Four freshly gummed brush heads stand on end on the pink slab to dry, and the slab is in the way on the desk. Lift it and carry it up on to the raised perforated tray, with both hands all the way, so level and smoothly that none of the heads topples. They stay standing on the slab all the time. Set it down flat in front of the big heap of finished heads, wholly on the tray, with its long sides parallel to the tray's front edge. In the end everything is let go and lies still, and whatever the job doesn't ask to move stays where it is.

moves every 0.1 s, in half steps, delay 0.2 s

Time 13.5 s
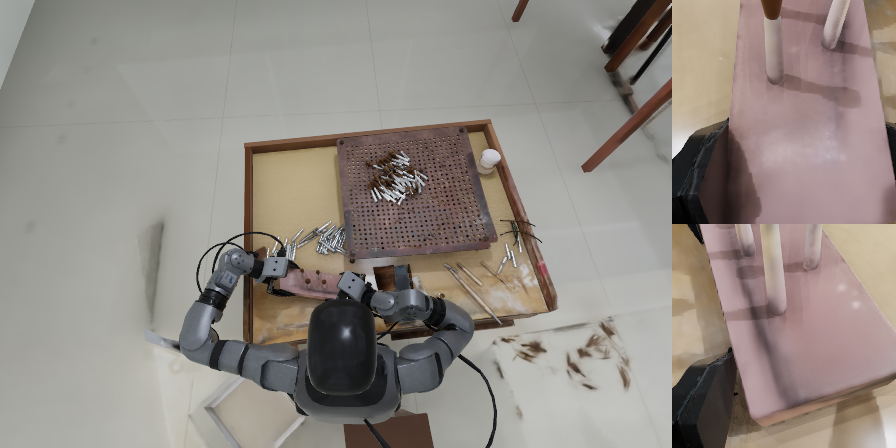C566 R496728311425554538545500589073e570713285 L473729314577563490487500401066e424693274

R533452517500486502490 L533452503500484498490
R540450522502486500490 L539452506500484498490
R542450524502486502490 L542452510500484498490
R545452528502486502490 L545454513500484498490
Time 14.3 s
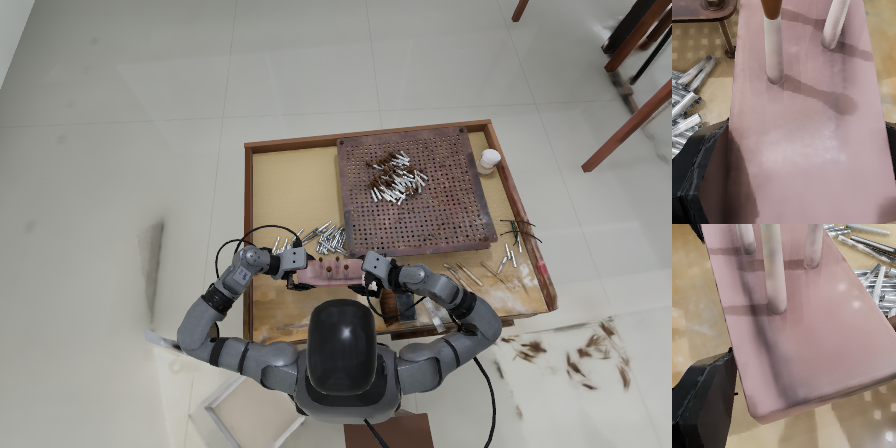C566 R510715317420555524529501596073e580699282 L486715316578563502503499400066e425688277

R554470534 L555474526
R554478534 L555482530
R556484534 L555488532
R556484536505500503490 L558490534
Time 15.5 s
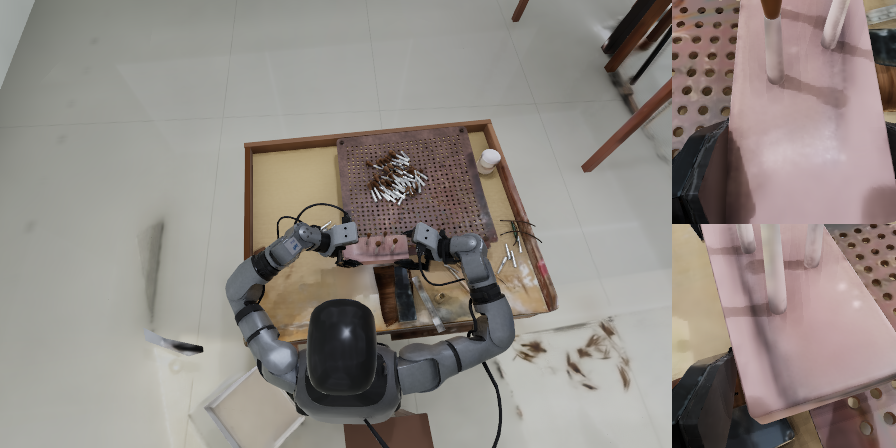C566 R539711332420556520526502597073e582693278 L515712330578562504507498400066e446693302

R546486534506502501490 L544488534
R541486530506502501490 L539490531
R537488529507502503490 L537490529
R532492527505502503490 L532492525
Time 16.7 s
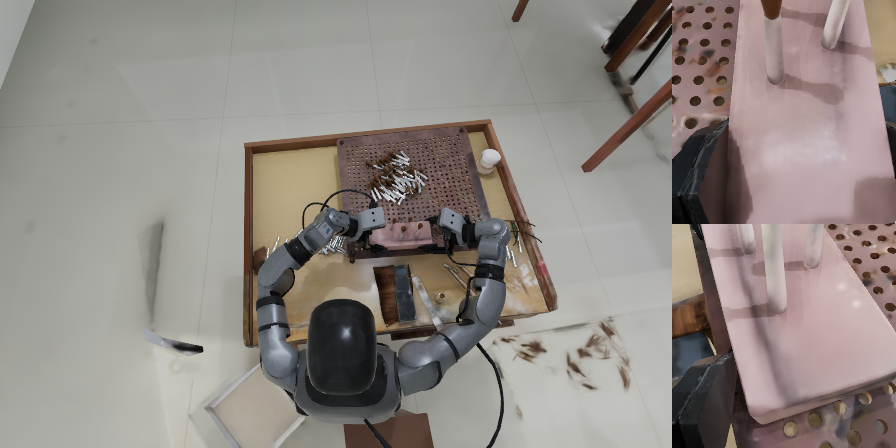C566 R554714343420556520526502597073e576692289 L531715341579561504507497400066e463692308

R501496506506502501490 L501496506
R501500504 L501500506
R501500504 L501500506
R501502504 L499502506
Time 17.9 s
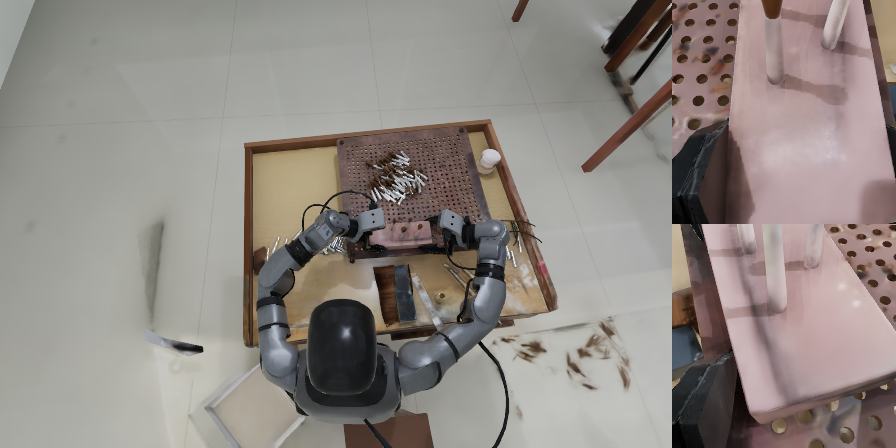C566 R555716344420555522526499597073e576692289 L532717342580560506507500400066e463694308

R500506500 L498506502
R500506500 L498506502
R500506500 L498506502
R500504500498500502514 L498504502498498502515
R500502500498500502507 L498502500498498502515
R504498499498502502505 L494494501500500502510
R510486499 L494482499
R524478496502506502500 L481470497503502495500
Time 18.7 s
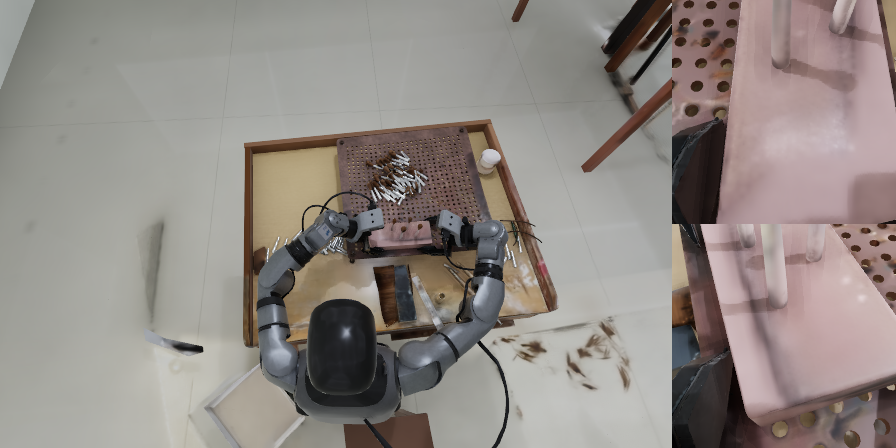C566 R554717344419555521526500597078e576692289 L531719342579561506509498400078e462694308

R533468493503510504500 L471460494505500493500
R541458490505514509500 L462448488506498483500
R543448487508516515500 L459446484507498477500
R540442486511518521500 L459440480507496467500
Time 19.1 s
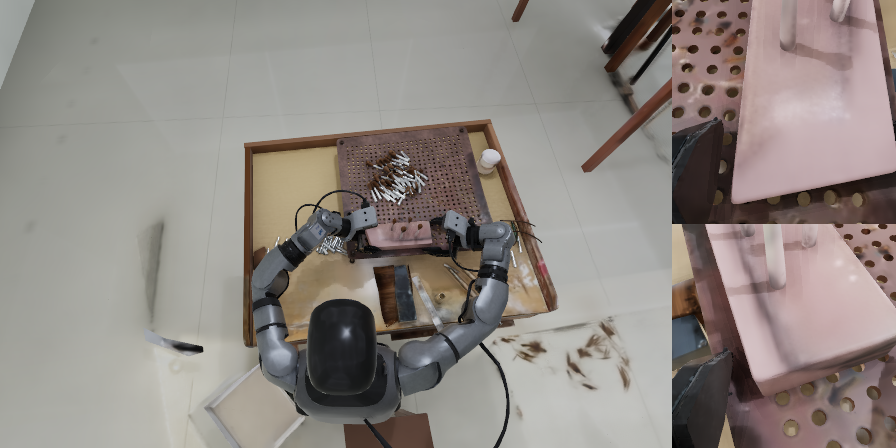C566 R559716342421556524530501596078e577691287 L526716342580560507511498401079e458694306

R540440486514522524500 L462436475510496460500
R532446487514520524500 L470436476512494458500
R525444492515518522500 L477438479514496459500
R516452498515514518500 L487446484511498468500
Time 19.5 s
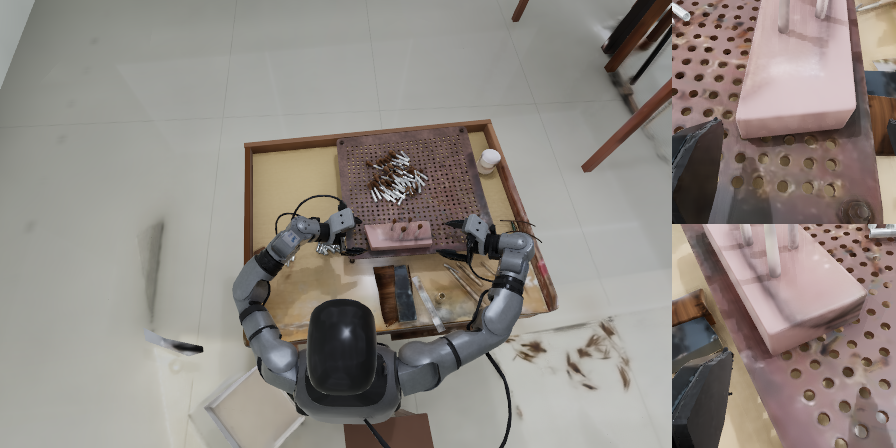C566 R567710339419548535541502591078e581689282 L517711340588546513516496401079e447699302

R512460498512510514500 L492458489511498476500
R504470501509506509500 L499468494508500485500
R504476501507502505500 L500476498507500491500
R502480502507502503500 L502480500505502495500
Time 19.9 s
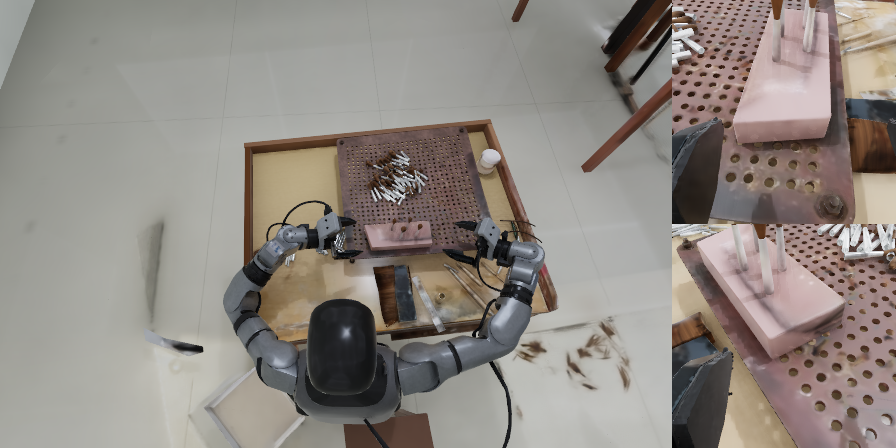C566 R570705337419539544548501588078e583688277 L514706338594530517519497402079e441703297

R505482503506502501500 L502484498
R502482502 L502486498
R502482502506502501500 L502484500
R502484502 L502486500
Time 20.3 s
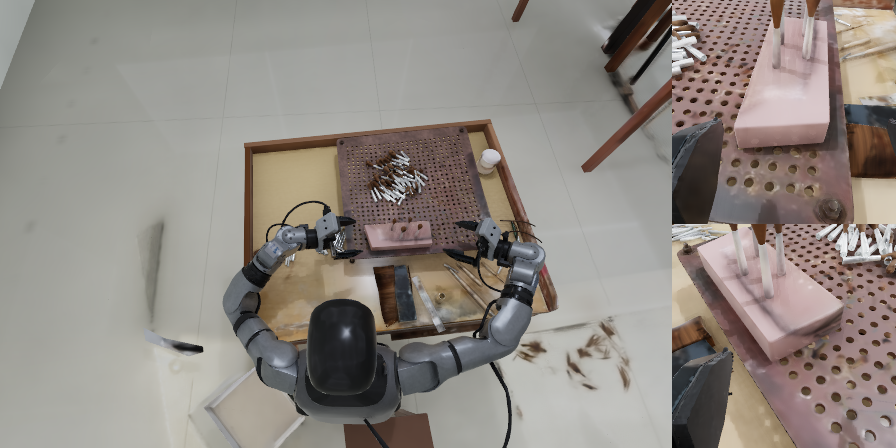C566 R570705337419538544548501588078e583687277 L514705338594528517519497402079e441704296

R502492502 L500490498
L500496500
hold
hold
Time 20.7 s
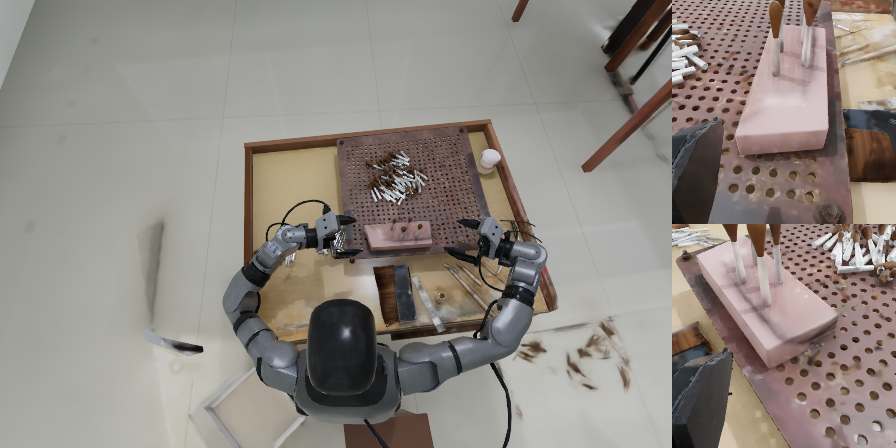C566 R570703338419537546549499587078e583687276 L514703338595527517519499402079e441703297

hold
hold
hold
hold
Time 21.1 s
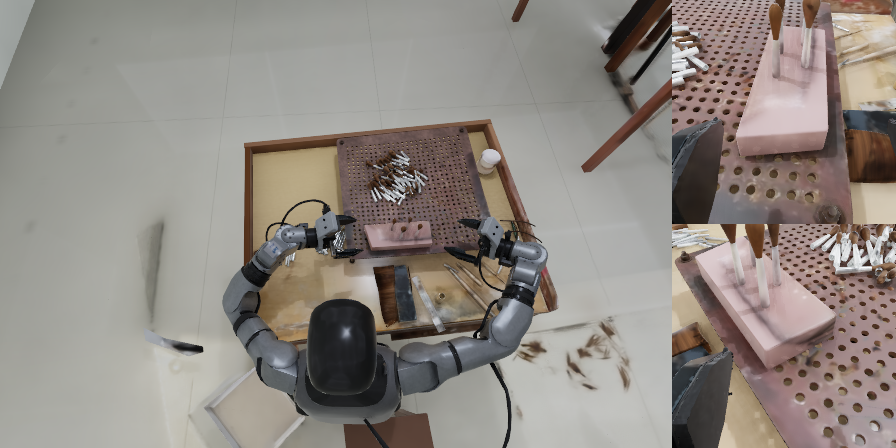C566 R570703338419537546549499587078e583687276 L514703338595527517518499402079e441703297

hold
hold
hold
hold
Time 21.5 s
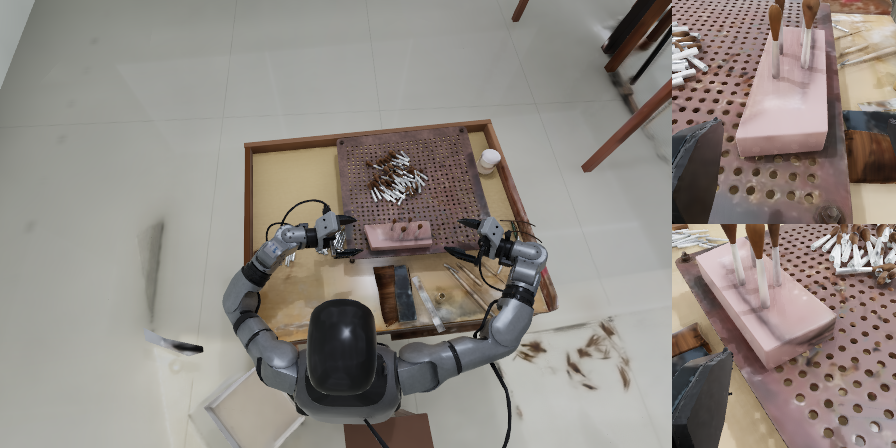C566 R570703338419536546549499587078e583687276 L514703338595527517518499402079e441703297

hold
hold
hold
hold
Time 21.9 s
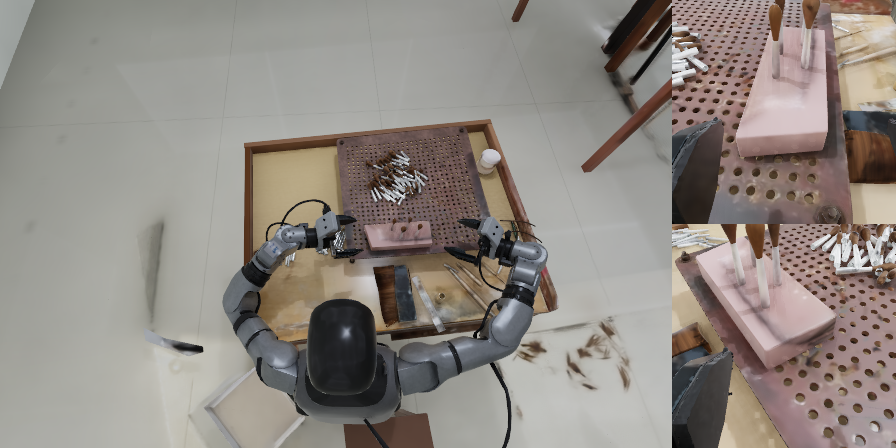C566 R570703338419537546549499587078e583687277 L514703338595527517518499402079e441703297

done
